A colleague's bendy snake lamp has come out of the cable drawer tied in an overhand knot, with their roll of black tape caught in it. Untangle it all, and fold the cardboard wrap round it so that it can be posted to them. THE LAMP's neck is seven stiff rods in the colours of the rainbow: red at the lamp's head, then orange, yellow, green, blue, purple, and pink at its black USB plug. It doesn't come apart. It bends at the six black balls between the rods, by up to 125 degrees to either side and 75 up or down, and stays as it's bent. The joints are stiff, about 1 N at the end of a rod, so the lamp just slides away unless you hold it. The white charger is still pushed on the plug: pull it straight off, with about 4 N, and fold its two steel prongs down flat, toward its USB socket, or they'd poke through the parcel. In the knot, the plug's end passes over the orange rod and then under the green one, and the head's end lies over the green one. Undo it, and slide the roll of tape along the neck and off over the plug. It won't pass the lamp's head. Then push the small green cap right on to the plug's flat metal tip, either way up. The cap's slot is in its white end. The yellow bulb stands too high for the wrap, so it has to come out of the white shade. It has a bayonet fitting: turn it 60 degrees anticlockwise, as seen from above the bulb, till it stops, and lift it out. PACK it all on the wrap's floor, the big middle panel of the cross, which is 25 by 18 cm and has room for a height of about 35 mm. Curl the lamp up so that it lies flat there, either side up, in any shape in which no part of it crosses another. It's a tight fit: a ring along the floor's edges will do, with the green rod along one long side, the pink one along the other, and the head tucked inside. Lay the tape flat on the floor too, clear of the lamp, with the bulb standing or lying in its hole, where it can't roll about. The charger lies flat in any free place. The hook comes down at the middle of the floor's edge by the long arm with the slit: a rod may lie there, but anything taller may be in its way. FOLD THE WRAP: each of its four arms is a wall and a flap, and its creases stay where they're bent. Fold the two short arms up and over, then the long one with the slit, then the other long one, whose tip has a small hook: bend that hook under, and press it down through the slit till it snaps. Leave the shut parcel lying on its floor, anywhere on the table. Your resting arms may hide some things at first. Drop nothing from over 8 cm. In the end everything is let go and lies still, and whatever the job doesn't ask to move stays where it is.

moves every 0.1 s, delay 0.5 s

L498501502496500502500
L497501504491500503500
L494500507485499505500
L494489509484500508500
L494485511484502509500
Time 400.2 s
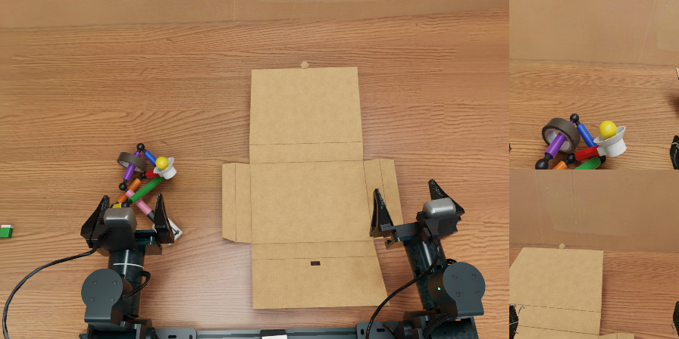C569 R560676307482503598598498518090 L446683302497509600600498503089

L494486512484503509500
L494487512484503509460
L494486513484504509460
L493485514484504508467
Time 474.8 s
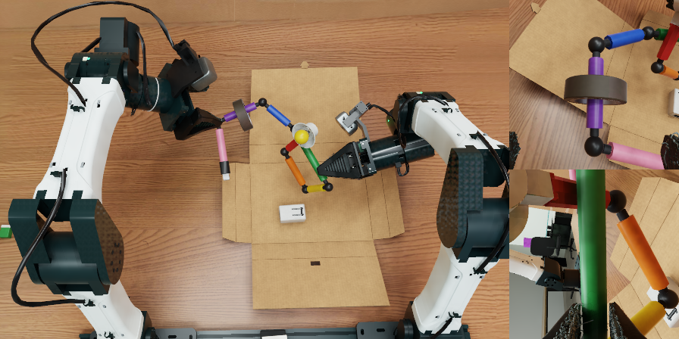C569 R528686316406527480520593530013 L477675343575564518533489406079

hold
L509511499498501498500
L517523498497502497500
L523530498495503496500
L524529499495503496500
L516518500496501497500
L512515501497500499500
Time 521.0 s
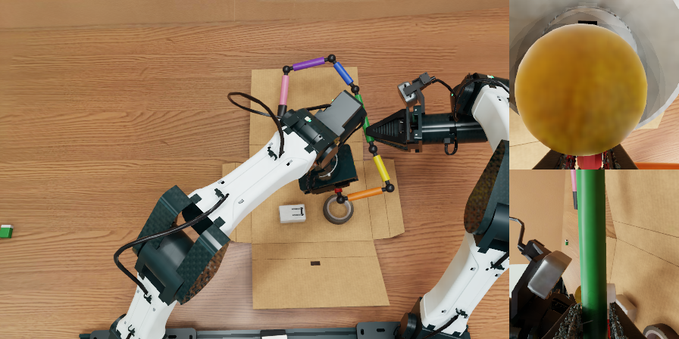C569 R551684336406533509534592517013 L539699311539592497591462514014

R502508498497499497490 L497494501
R502508498497499497490 L497494501
R502508498497499497490 L497494501
R502507499498499497490 L497494501
R502507499499499497490 L498495501
R502506500 L498495502
R502506500 L498495502
R502506500 L499495502
R502506500 L499495502
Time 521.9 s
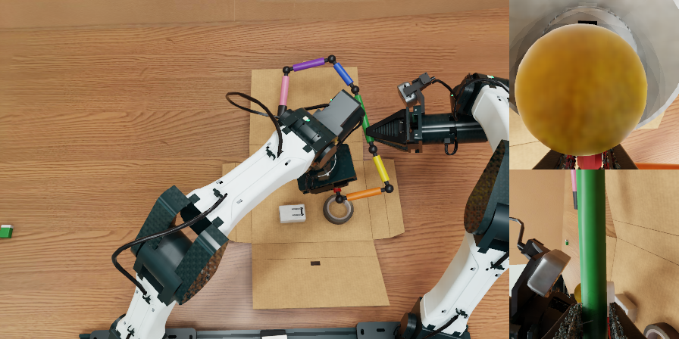C569 R551684336406533509534593515013 L539698311539592497591462514014

R502506500 L499495502
R501505500 L499495502
R501505500 L499495502
R501504500 L499495502
R501503500 L499495501
R501503500 L500495501
R501503500 L501496500
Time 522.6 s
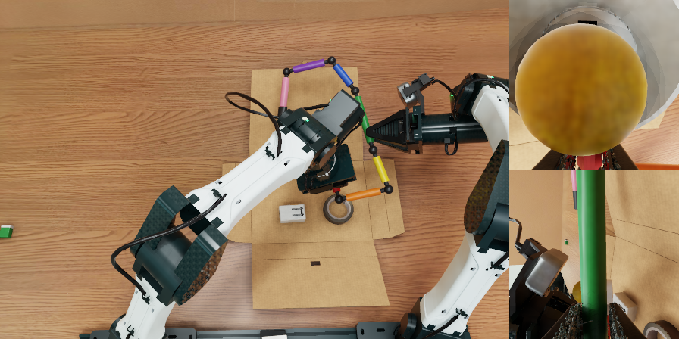C569 R551684336406534508535593514013 L538698311539592497591462515013

R501503500 L501497500
R501503500 L501497500
R501503500 L501497500
R501503500 L501497500
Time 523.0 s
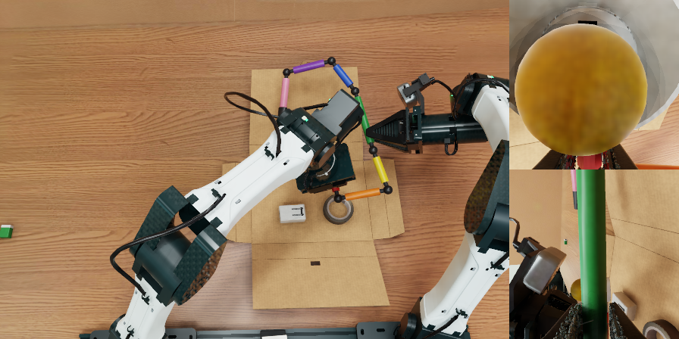C569 R551684336406534508535592514013 L538698311538592498591462515013

R500503501 L501497500
R500502501 L501497500
R500502501 L501497500
L501498500
L501498500
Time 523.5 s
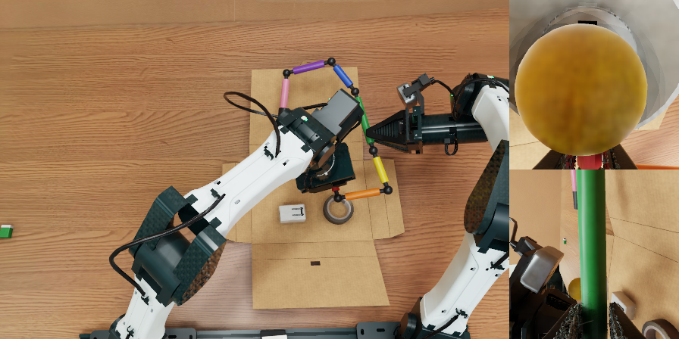C569 R551685336407535508536592514013 L538698311538592498591462515013

hold
hold
L501499500500500500521
L501499500500500500521
L502499500500500500516
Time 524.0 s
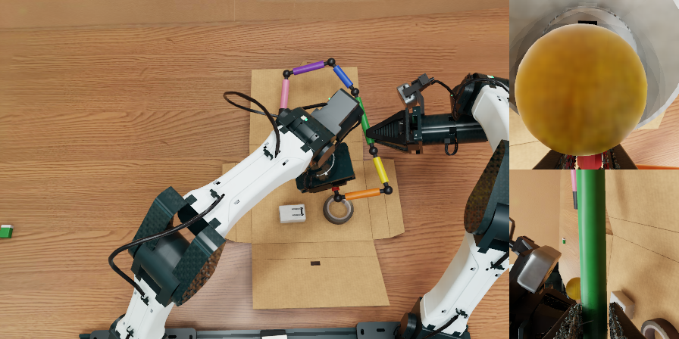C569 R552685336407535508536592514013 L538698311539592498591462514013

R498493502500502504490 L503504497
R497491502500502505490 L504509496
R497491502500502505490 L504509496498501501500
R498491503500502505490 L498501499498500501500
R498491503500502505490 L493492503499498500500
R498491503500503505490 L492487504
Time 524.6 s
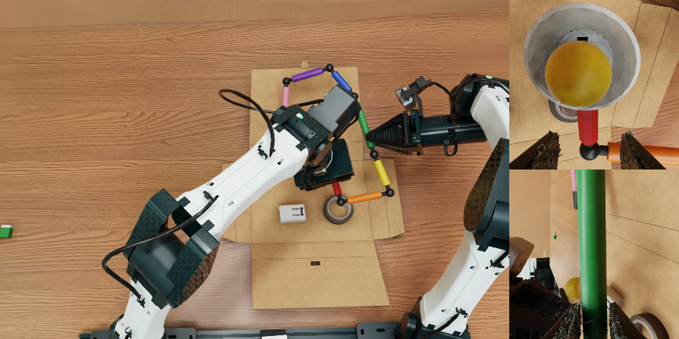C569 R552688335408540505540590515013 L537695313540592500591460515033

R497491503500503505490 L496484503
R497491503499503505490 L499485500
R497491502499503505490 L500486498
R491494497498501506490 L498482499501502499500
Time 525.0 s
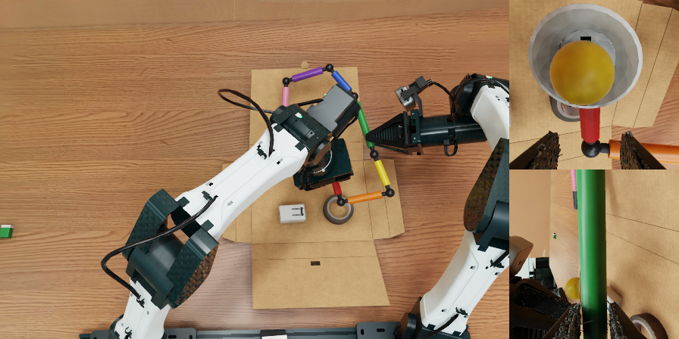C569 R552688335408540505540590516013 L536694313539592500591461516033

R485497491497499507490 L497478501502502498500
R483494489500498507490 L487480505506504495500
R482490487502498508490 L479485508510507492500
R476481481508495508490 L471493508512509491500
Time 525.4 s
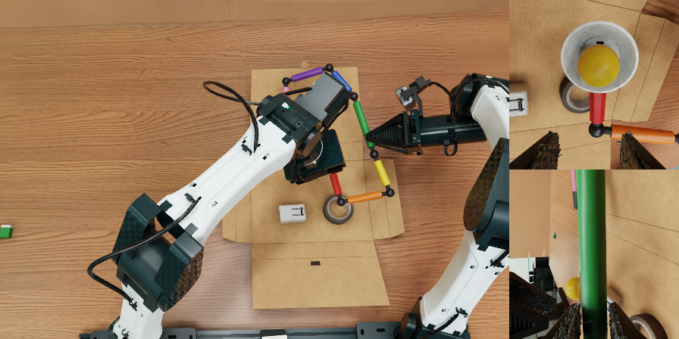C569 R552688335408540505540590516013 L532688314540592501590461518033

R471472474514493508490 L468502506511511491500
R476470479513495507490 L483510500505510495500
R477465480516495506490 L484509500505511494500
R477467478516494506490 L483505503507511492500
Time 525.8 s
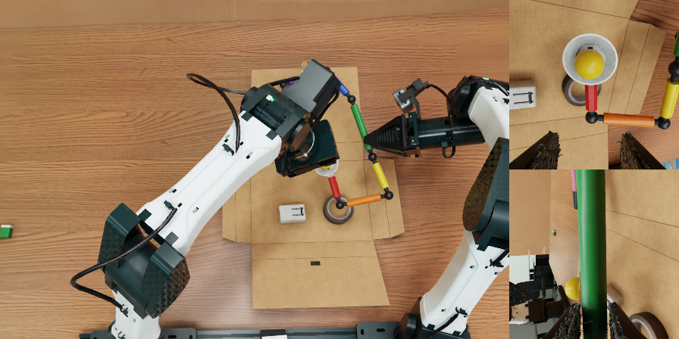C569 R551689333408539503539590517013 L527679316543590508589456515033

R477471478514494506490 L482503503506509492500
R479473483512495506490 L481499504508509491500
R483477486509497507490 L481498504509511490500
R486479488507499507490 L483502503506510491500
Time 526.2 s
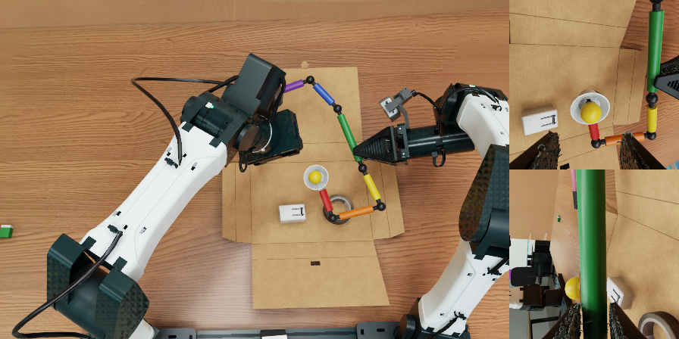C569 R545687327407537499535589528013 L515674321552583520585447503033

R489481490505500506490 L483501504507511490500
R492482493503501506490 L482499505509512489500
R492484495502501506490 L485501504507511490500
R493485495501502506490 L485498504508512489500
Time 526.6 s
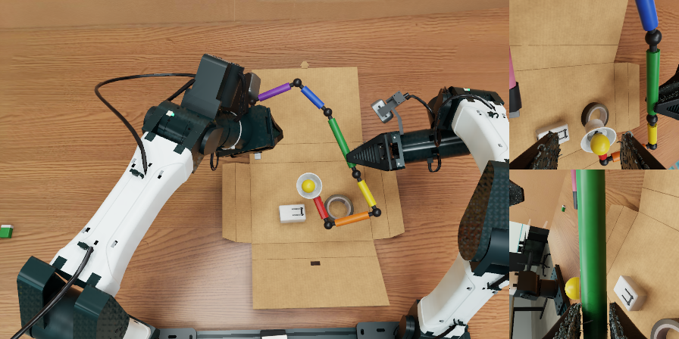C569 R541682321407537496532585542013 L505671324559575529580440493033

R493485496501502506490 L484497505510512488500
R493485495500502506490 L486498505508511489500
R493485495500502506490 L491503504507512489500
R493485495500502506490 L495507505506512489500
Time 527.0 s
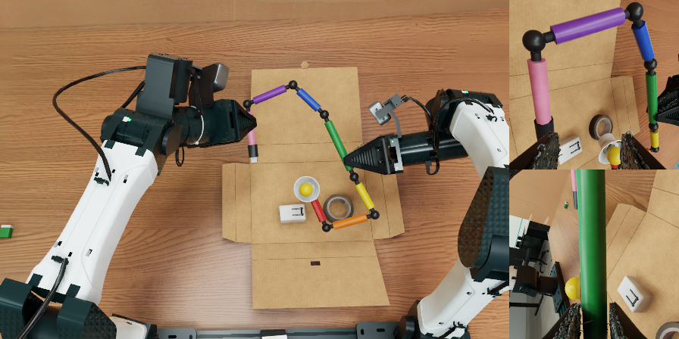C569 R540681320407536495530583546013 L494668329566565537574435482033

R493485495500502506490 L504518503501510491500
R493485496501502505490 L513527501495509494500
R493485496501502505490 L519533499491508496500
R493485495500502506490 L518533500491507497500
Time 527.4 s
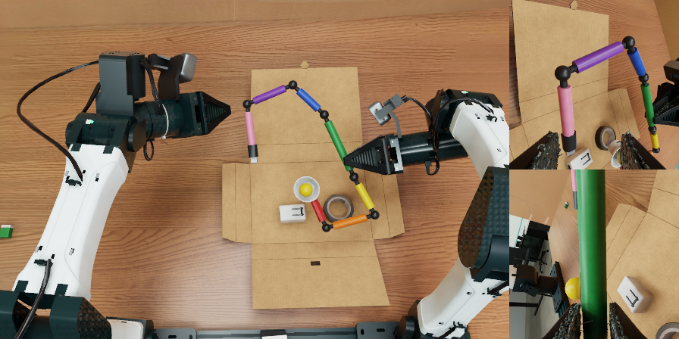C569 R539681319407536496530583546013 L485664333573554542567433470033

R495484497500502505490 L516529499492506497500
R497483499500503505490 L516526498492506497500
R499482501501504504490 L515524498492505497500
R500481504501504504490 L515523498492505497500
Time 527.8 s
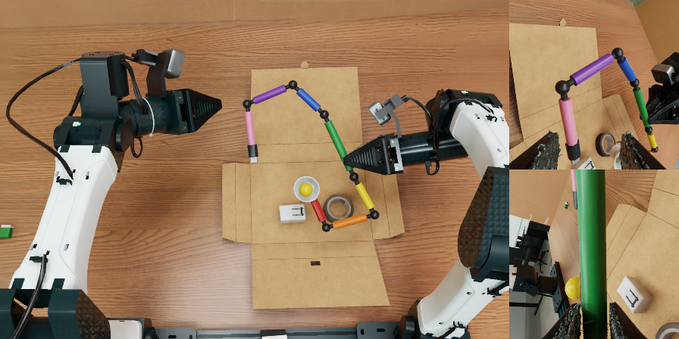C569 R539681320407536496530583547013 L482663335578546543562432461033

R501480505501504503490 L515523498492505497500
R501479505502504503490 L514523498492505497500
R500481503501504503490 L514523498492505497500
R500483502500504503490 L514523498492505497500
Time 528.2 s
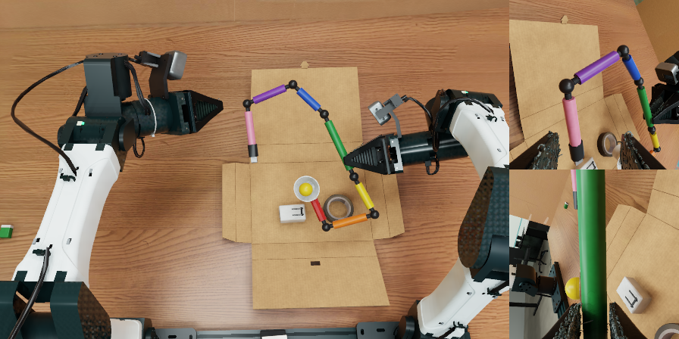C569 R540681320407536496530583547013 L482665335578546543562432461033

R500483502500504503490 L514523498492505497500
R500482502501504503490 L514522498491505497500
R500482501501503503490 L514522498491505497500
R500482501501503503490 L514522498492505497500
